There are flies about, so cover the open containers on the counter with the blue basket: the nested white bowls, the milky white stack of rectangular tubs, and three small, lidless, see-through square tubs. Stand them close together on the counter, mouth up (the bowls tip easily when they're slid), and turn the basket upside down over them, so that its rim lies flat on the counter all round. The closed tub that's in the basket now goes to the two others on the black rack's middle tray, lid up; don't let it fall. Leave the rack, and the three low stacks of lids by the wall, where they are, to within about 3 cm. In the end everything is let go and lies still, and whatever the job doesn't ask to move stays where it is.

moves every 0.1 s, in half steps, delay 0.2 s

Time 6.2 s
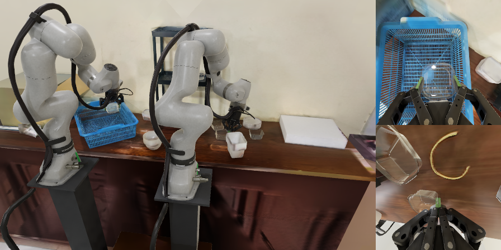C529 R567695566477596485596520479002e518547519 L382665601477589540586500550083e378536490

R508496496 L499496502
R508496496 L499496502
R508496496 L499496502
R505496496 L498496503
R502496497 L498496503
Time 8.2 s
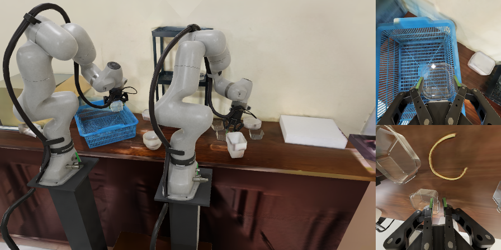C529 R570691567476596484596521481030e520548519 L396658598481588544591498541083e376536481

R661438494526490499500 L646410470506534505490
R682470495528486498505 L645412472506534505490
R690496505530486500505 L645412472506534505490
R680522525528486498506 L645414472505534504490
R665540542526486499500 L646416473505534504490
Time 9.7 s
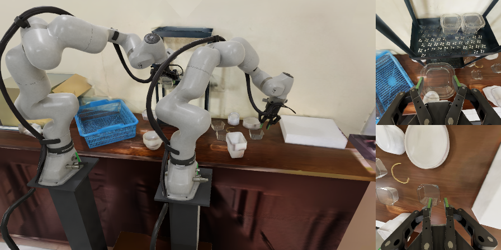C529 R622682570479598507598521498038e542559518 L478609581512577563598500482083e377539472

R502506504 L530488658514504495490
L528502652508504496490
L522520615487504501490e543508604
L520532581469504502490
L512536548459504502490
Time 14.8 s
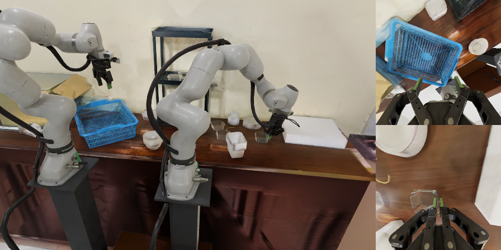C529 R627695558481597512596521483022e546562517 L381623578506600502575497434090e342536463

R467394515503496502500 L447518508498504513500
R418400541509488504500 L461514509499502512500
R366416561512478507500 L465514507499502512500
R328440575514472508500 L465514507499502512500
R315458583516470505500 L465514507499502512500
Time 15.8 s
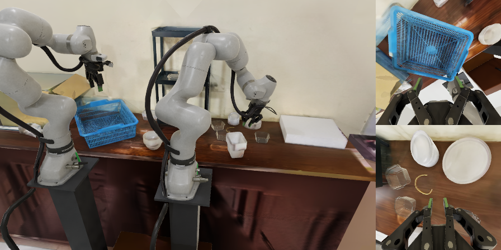C529 R592684584476594523597522508035e532549514 L371626579500600500573500431090e342536464

R363494568514478501500 L502496504
R396490550512482501500 L502496504
R422486535509486502500 L502496504
R454482516506492502500 L502496504
R475478504503496502500 L503498502
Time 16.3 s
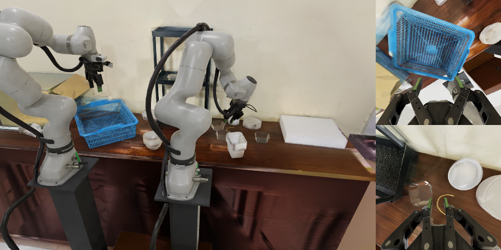C529 R569687597473592528595521523037e527548516 L371626579500600500573500431090e342536465

R487478498
R488478496
R488478496
R488478496
R488478496
R488482496
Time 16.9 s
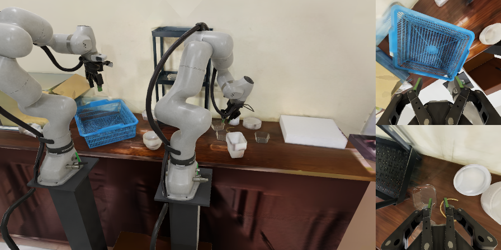C529 R567687598473592529595520524037e526547516 L371626579500600500573500431090e342536465

R490488497
R492496497
hold
R501504498
R503504500
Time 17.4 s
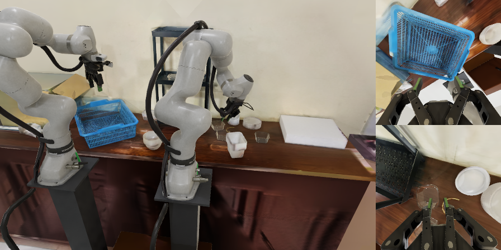C529 R565684598472591529594521525037e524546514 L371626579500600500573500431090e342536465

R503504502
R503504502
R502504504
R502504504
R502504504
R502504504
R503504502
R499520504500504500500
R495536506500508500500
R490554510500508500500
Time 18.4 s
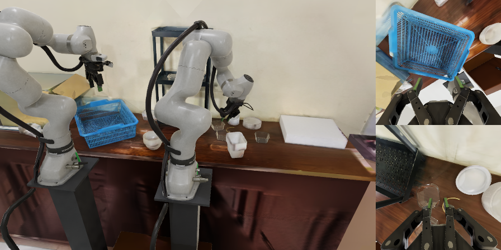C529 R565684598472591529594522525037e525547515 L371626579500600500573500431090e342536465

R488568516500506497500
R490562520
R495552521
R502532521504500495464
R509516519504500495464
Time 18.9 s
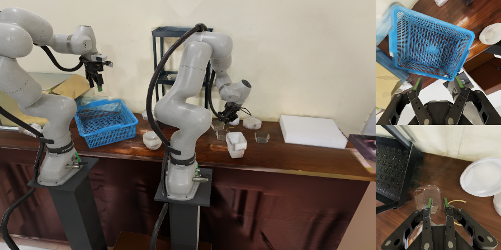C529 R562692598471591529595524521037e526549518 L371626579500600500573500431090e342536465

R510506517504500495466
R511502515504500495476
R509502514504500495486
R509504512
R506480509
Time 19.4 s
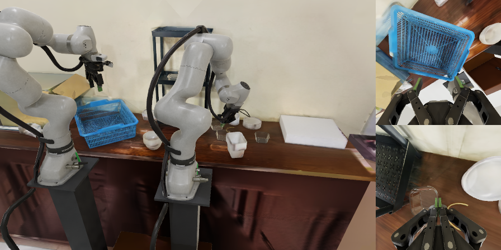C529 R562695599472591529595523521002e526551520 L371626579500600500573500431090e342536465

R505456506
R513430492500502500500
R518406476500506500499
R541410438499514502499
R557424403498522503499
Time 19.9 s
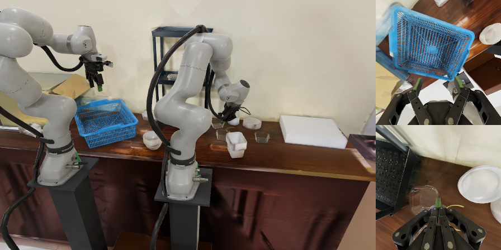C529 R565690602475591532596520521002e526549518 L371626579500600500573500431090e342536465

R570450370495528506499
R574468356495532506500
R572478354495532506500
R570480360497532508500
R565486371500532507500
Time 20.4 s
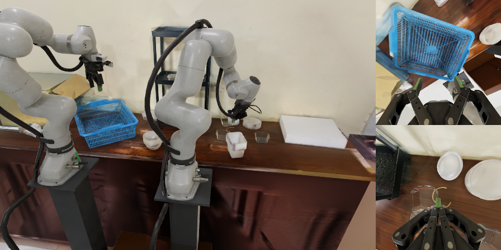C529 R582683585481592535598519504001e527544509 L371626579500600500573500431090e342536465

R560492381501530506500
R534518413501522506500
R510540443501512506500
R491556471502504504500
R486566485
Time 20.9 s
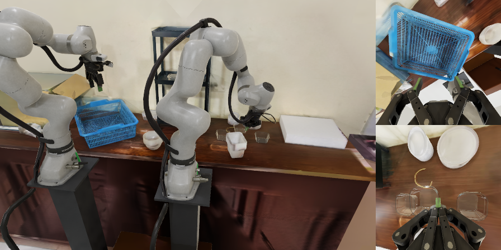C529 R595684566486591538597520486001e530543505 L372626579500600500573500431090e342536465

R489558492
R494544495
R501522498500500500529
R506506502500500500529
R510478493500500500526
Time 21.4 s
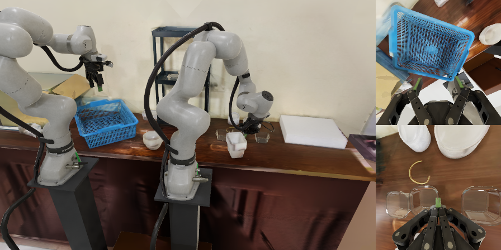C529 R593694564485591538597522486003e534546507 L372626579500600500573500431090e342536465

R512458484500500500517
R512424469497506500508
R510390455496512502500
R492370457486536505500
R471368459480552507500
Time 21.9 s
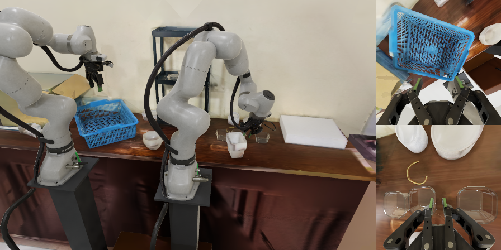C529 R598690563488592537597519485030e532545505 L372626579500600500573500431090e342536465

R455396470481548509500
R440416471480554507506
R445444467482550504506
R447452461476556505505
R451458462478552503500
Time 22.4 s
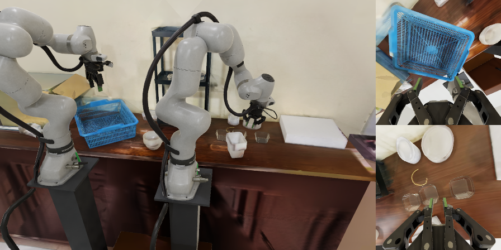C529 R596672560495596529588518455037e522537495 L372626579500600500573500431090e342536465

R440464453476560502500
R440472453482554501500
R427478444479562502500
R433484446482554501500
R418486435476564502507
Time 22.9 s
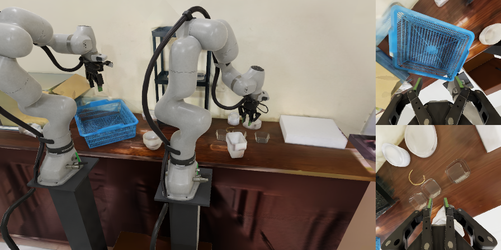C529 R589667556501599516568511427037e515533488 L372626579500600500573500431090e342536465

R402488428472574504507
R398490425471574506507
R404488427472570504500
R428488435476554502500
R448488442482542501500
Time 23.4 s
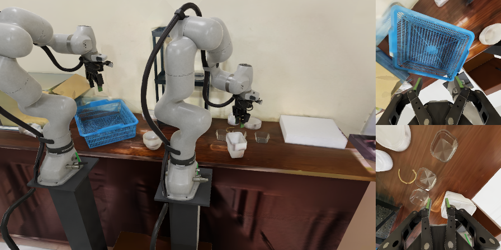C529 R578667549502600501536501407044e510531482 L372626579500600500573500431090e342536465

R467490454487526501500
R478492459491516498500
R484494464491510498500
R485494467493506500500
R486494468493504500500
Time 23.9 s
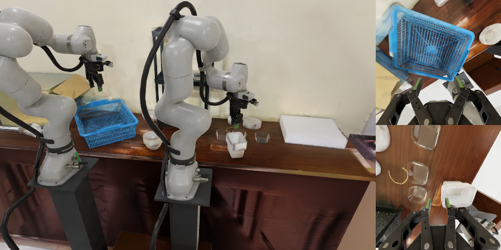C529 R571666545501600495517495402045e507530478 L372626579500600500573500431090e342536465

R487494471494504498500
R489492475
R490494483
R494494491
R498498496
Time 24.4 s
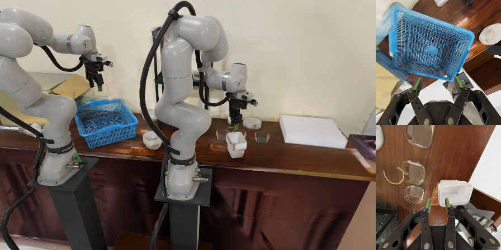C529 R570666542501600492515492402045e506530477 L372626579500600500573500431090e342536465

hold
R503502502
R502504504
R502504504
R502504504
R503504502
R503504502
R503504502
R503504502
R506524499
R508544499499504502500
R511568495
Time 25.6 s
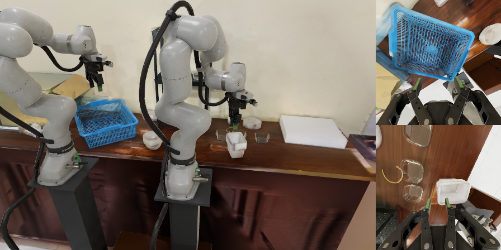C529 R569665540501600492515491401045e505530476 L372626579500600500573500431090e342536465

R512588494
R509582494
R508568496
R506540499503504500460
R506518502504504498460
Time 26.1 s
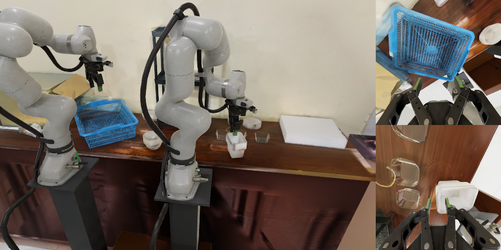C529 R570677539500599490514490402045e510531483 L372626579500600500573500431090e342536465

R508504503504504498460
R508500503506502499468
R506500502506502499478
R506500502506502499488
R508482503504502498493
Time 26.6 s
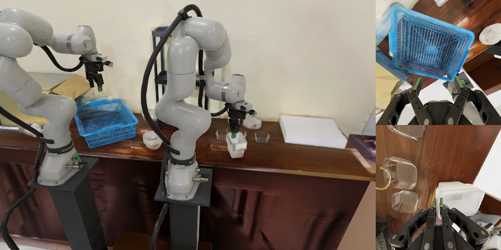C529 R570680539500599490513490401010e512532486 L372626579500600500573500431090e342536465

R508464503503502500493
R541460508503508500493
R577456514502516501493
R605464515500522503493
R623474518498524503493
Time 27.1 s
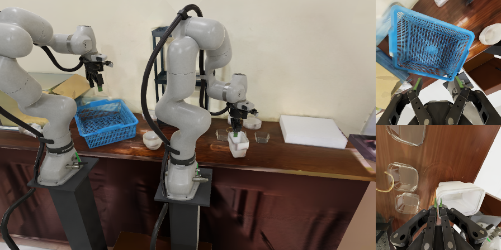C529 R575677540502600492509492401008e514532486 L372626579500600500573500431090e342536465

R629490520496522505493
R632500523495522504493
R628506525495520506493
R625508525495520506493
R593522521495514506493
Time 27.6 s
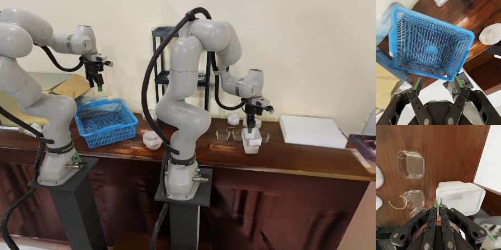C529 R595673541501600494493494400008e519535491 L372626579500600500573500431090e342536465

R561534518496508505493
R529536514496502505493
R512530514496498505493
R508514513
R507502515
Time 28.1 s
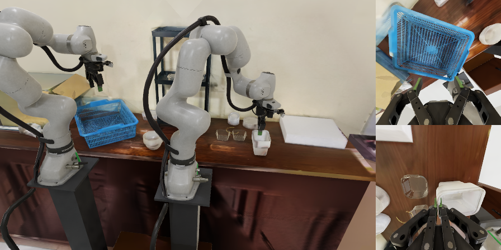C529 R608679542499600491484491402008e528540500 L372626579500600500573500431090e342536465

R504498515
R502498514
R502498514
R502498514
R500498510
R497498508
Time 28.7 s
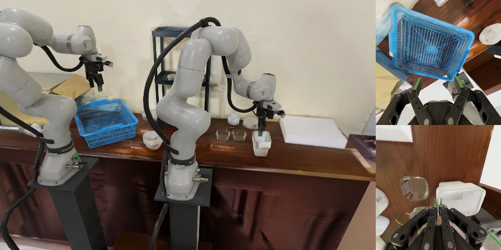C529 R609679544499600491485492401008e530542501 L372626579500600500573500431090e342536465

R496498502
R496498499
R497498498
R497498498
hold
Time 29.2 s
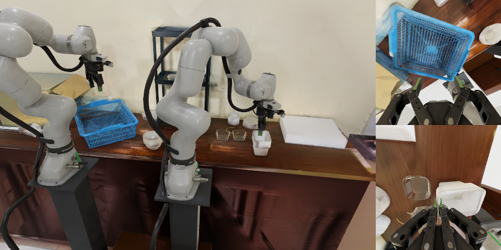C529 R609679545499600491486491401008e530542502 L372626579500600500573500431090e342536465

hold
hold
R498498499500500500528
R498498499500500500528
R500478500500500500527
R499460502500500500517
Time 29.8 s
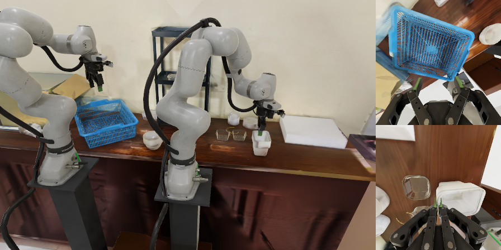C529 R609679545498600491486491401018e530542502 L372626579500600500573500431090e342536465

R477432508501500498511
R455410511
R404426516502502494510
R359450516502504491507
R322478513501504488513
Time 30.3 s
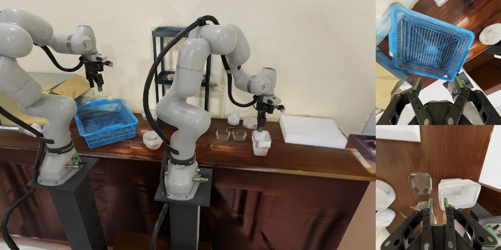C529 R606669549498600492487492401039e525539498 L372626579500600500573500431090e342536465

R305494513502504487507
R305498513505502486514
R309498514506502485510
R313496512509504484514
R317496512509504484508
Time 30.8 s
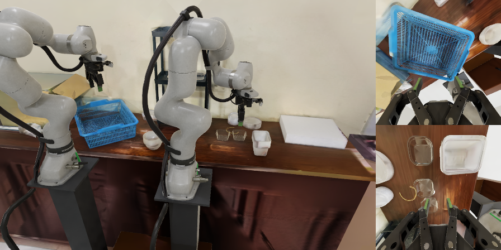C529 R574667555502600491486492401059e512532488 L372626579500600500573500431090e342536465

R319496514509504484514
R322498513509504484507
R325498513509502484512
R327500512510502483506
R329500506510500480511
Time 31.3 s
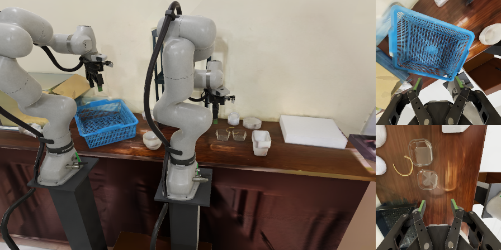C529 R539666561508599493484494401075e501530479 L372626579500600500573500431090e342536465

R331502500509496477505
R332502489511492475508
R334502480509490474500
R338502468508486469505
R342500459508484466500
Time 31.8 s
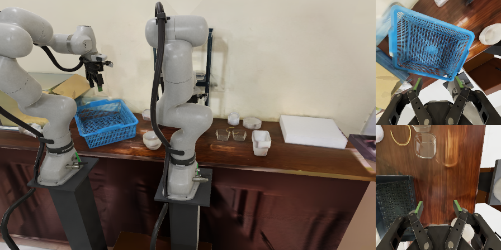C529 R505666564519598496488498401090e493530473 L372626579500600500573500431090e342536465

R346500449507480463500
R349498446507476460500
R349496449507474460500
R345498454507474460500
R341514453504474464500
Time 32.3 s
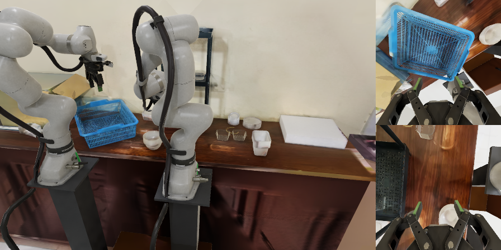C529 R476666555538593502501501400091e487531471 L372626579500600500573500431090e342536465

R338530451503476465500
R352554451500480473500
R364572452497484478500
R396576463494490488500
R421572472493496492500e450550632
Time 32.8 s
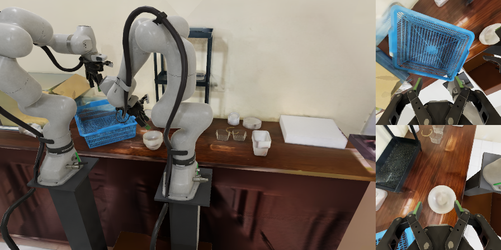C529 R447666543560578517522504403091e481533484 L372626579500600500573500431090e342536465

R452556487495500496500
R476534499
R489518505
R494510508
R497510508
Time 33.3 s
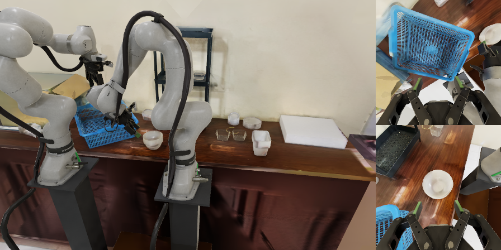C529 R438674539562577514524499403091e476538501 L372626579500600500573500431090e342536465

R496510505
R498510503
R497510500
R497508500
R497504500
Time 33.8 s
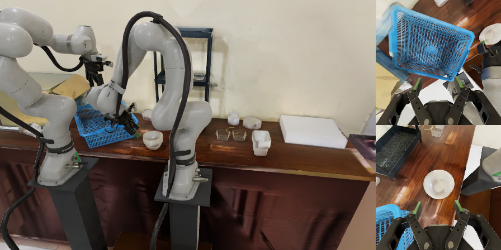C529 R438675540562576516524500403091e475539502 L372626579500600500573500431090e342536465

R497502500
hold
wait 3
R506518499
R513538499
R526566499
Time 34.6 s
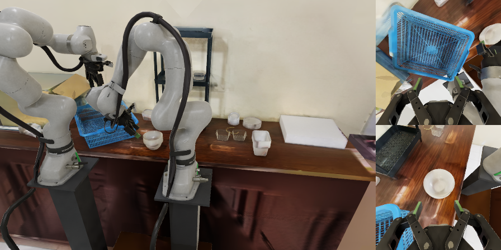C529 R437676540562577516524501403091e474539502 L372626579500600500573500431090e342536465

R538586493
R549578494
R556562494
R557534500498502499500
R560514507499504502500
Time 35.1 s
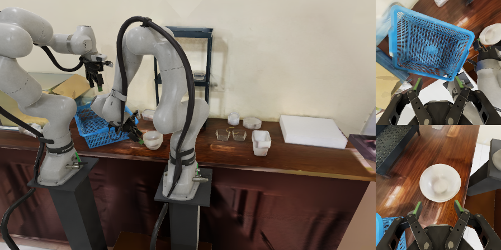C529 R443689541562577516524501403091e467542502 L372626579500600500573500431090e342536465

R566502511499506502500
R575498513500508503500
R589494513500510503500
R601490515500512503500e543474479
R612486513499514504500e548472475
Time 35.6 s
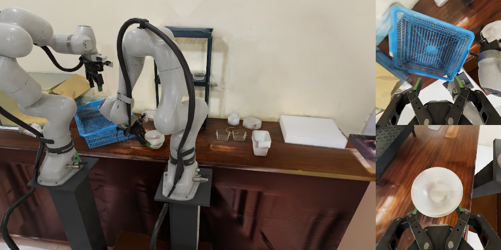C529 R453692544564576513519500402091e467542502 L372626579500600500573500431090e342536465

R617484509499514504500
R617484499498514503500
R616484494496512505500
R615486488496512505500
R618486488496512505500
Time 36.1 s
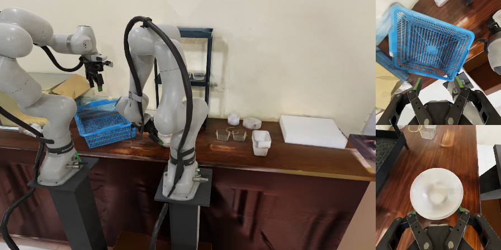C529 R474692549566575506507502400091e473540503 L372626579500600500573500431090e342536465

R619486483496514505500
R617488479497514508500
R615488475497514508500
R615488472497512508500
R612488468497512508500
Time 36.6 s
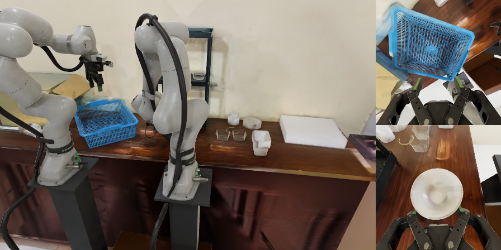C529 R493692549566575500497502400091e480538503 L372626579500600500573500431090e342536465

R610490464497512508500
R609490463497512508500
R607490462497510508500
R606492461497510508500
R603492461498510509500
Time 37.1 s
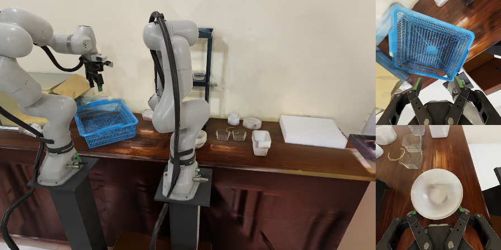C529 R517692546566575492487502401091e489536503 L372626579500600500573500431090e342536465

R603492461498510509500
R601492460498510509500
R600494462497510508500
R599494463497510508500
R599496466498510509500
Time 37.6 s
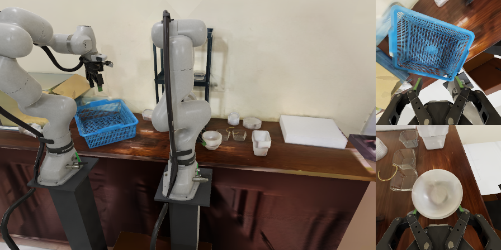C529 R539691542565575487478502402091e497536503 L372626579500600500573500431090e342536465

R601498470498508509500
R602498476500508507500
R603500481498508506500
R587502487496504505500
R572506490496502505500
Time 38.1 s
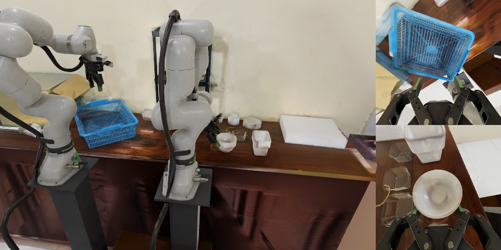C529 R559690537563576483471502404091e504536503 L372626579500600500573500431090e342536465

R551508495
R537508497e501510523
R521508498e497508518
R511506498
R501506498
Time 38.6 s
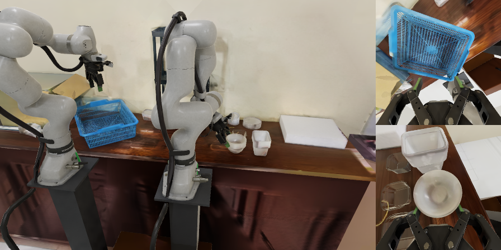C529 R569690536562576481468502405091e506537505 L372626579500600500573500431090e342536465

R498506499
R497506498
R498504499
R498504499
hold
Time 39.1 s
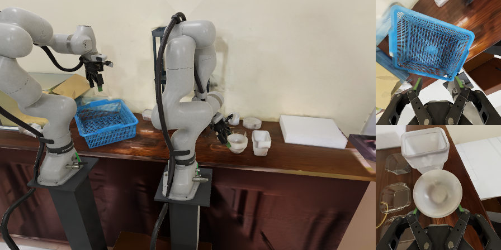C529 R570690536562576481469501405091e506537506 L372626579500600500573500431090e342536465

hold
hold
hold
hold
L502504497e494500501
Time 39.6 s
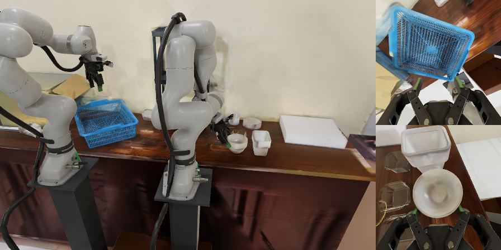C529 R569691536561577481470500405091e506537506 L372626579500600500573500431090e341536465

L512520491499502504500e484500505
L525542479500506510500e468498514
L542566466502510514500e447496525
L558588451503514517500e430496541
L569604439504518518500e421494556
L576614427506522519500e424492570
L579618416507526518500e431492584
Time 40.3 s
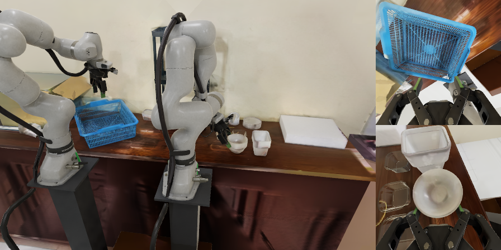C529 R569691536561577481470500405091e506537506 L378637572491600502567507426090e335535469

L577614408509528514500e442492589
L569606406509528512500e455494588
L558592411508526506500e468494581
L543574425506520505500e479496569
L529550447503514502500e489496552
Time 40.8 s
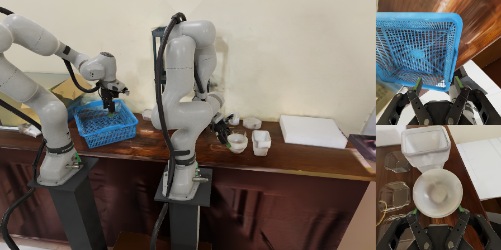C529 R569691536561577481470500405091e506537506 L392657555483598510551518416090e324535480

L516528472502506501500e497496535
L508514493
L505506504
L502504507
L504504505
